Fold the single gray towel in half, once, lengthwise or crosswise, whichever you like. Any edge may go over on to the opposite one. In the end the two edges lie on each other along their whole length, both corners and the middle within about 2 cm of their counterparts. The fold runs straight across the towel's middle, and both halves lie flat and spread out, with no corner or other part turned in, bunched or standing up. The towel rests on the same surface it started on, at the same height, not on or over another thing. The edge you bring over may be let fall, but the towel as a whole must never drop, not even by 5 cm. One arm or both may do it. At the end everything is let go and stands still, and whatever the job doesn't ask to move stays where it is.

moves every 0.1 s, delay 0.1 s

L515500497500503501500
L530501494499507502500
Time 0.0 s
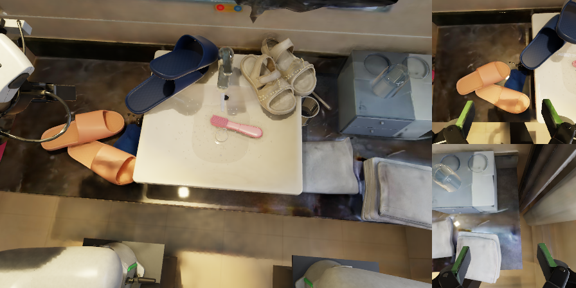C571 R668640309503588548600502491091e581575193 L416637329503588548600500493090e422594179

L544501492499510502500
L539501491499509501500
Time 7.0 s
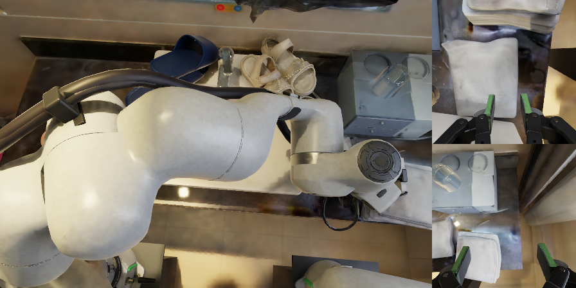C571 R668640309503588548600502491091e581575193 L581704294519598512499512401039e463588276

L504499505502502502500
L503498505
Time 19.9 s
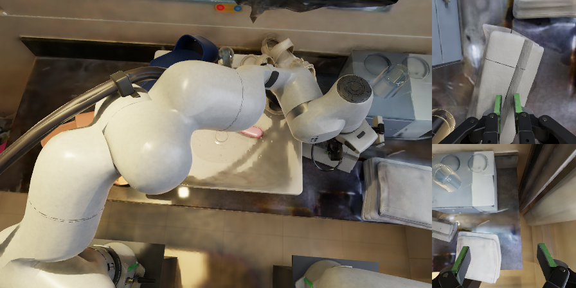C571 R668640309503588548600502491091e581575193 L584723324518598497492498400019e469611295

L496510501
L496510501
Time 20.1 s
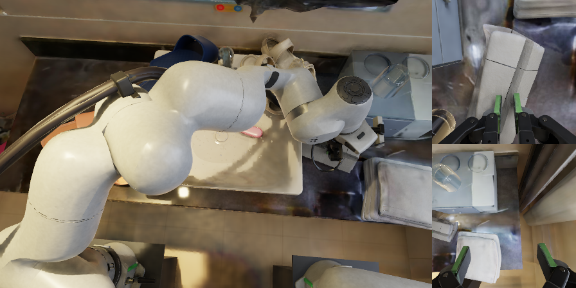C571 R668640309503588548600502491091e581575193 L584724324519598497492499400019e469611295

L496509500
L496509500
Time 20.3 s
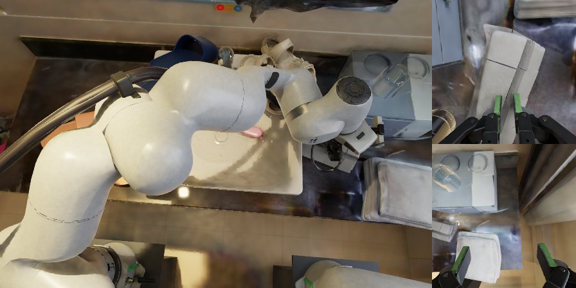C571 R668640309503588548600502491091e581575193 L584724325519598497492499400019e469611294

L496509500
L496508500
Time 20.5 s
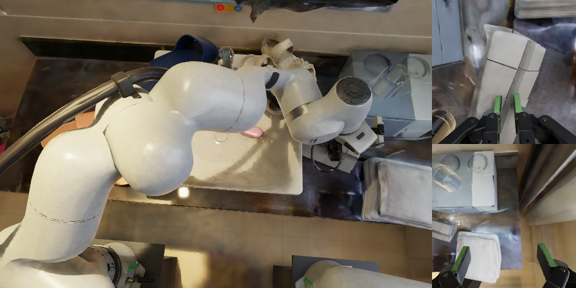C571 R668640309503588548600502491091e581575193 L585724325519598498493499400019e470611294

L495507499
L495507499
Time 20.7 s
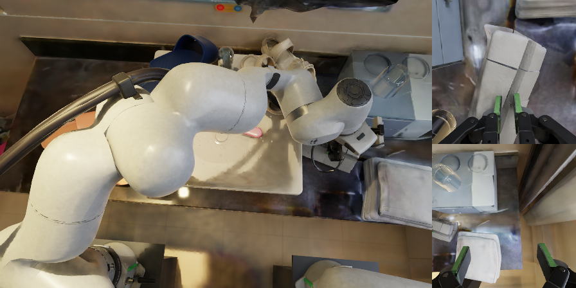C571 R668640309503588548600502491091e581575193 L585724325519598499493500400019e470611294

L495507499
L495506499
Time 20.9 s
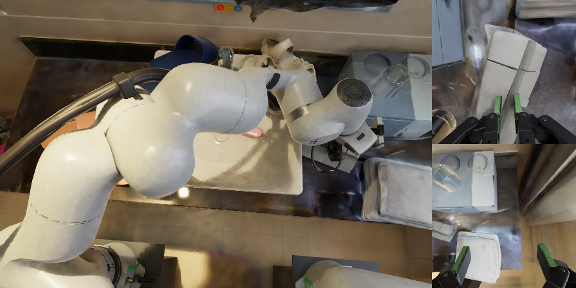C571 R668640309503588548600502491091e581575193 L585724325519598499493500400019e470611294

L495506499
L495506498
L495506498
L496505498
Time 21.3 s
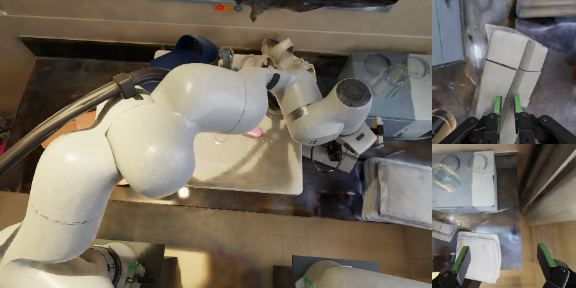C571 R668640309503588548600502491091e581575193 L584725325519598499493500400019e470611294

L496504498
L496504498
L497504498
L497504498
L497503498
L497503498
L498503498
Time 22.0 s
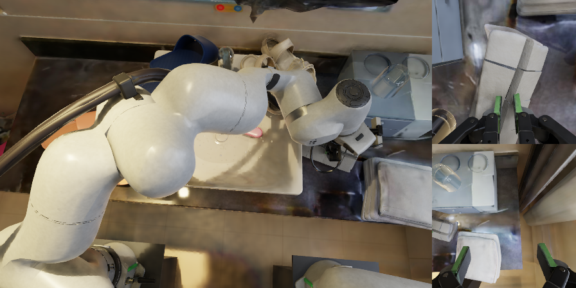C571 R668640309503588548600502491091e581575193 L584725325518598499493500400019e470611294

L498503498
L498503498
L498503498
L498503498
L498503498
L498503498
L498503498
L498502498
L498486498
L498470498
L495449498500500501535
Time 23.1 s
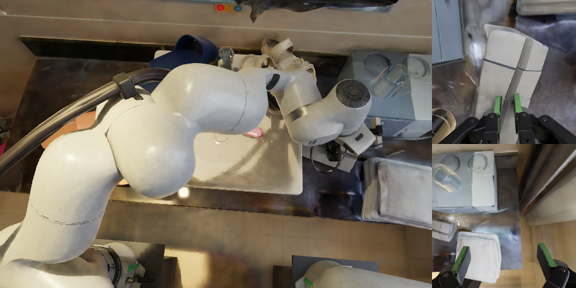C571 R668640309503588548600502491091e581575193 L584725325518598499493501400019e470610293

L492429498499500501535
L487418497498500501540
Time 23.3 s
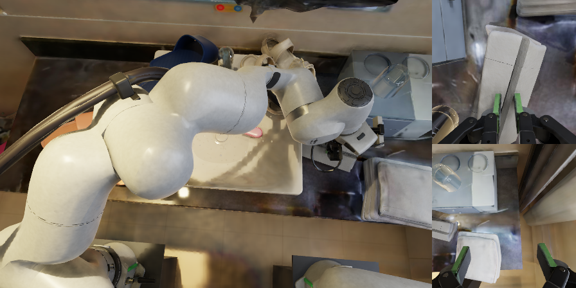C571 R668640309503588548600502491091e581575193 L584719325518598500493501400031e468607292

L483416497498500501540
L484437496498502501540
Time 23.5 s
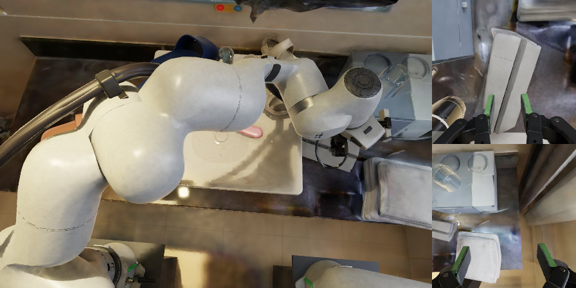C571 R668640309503588548600502491091e581575193 L582708326518598501495501400050e466602290

L488460494498503500540
L493478493497503500531
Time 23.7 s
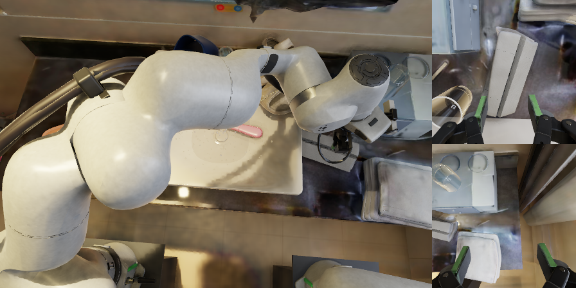C571 R668640309503588548600502491091e581575193 L580701327517599502495503400068e463598288

L497488492497503500522
L500489493497503499513
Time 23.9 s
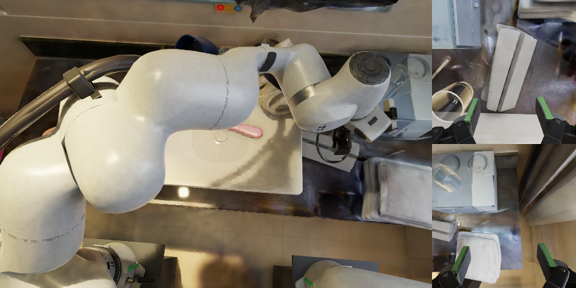C571 R668640309503588548600502491091e581575193 L579701326516599502495503400087e462597288

L501487495497503499500
L501487497497502499500
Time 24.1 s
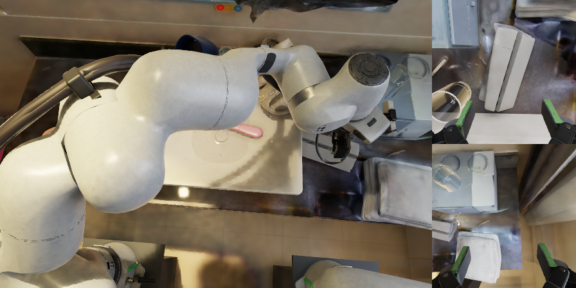C571 R668640309503588548600502491091e581575193 L579701325517599500494501400090e462596288

L500489499
L500492500
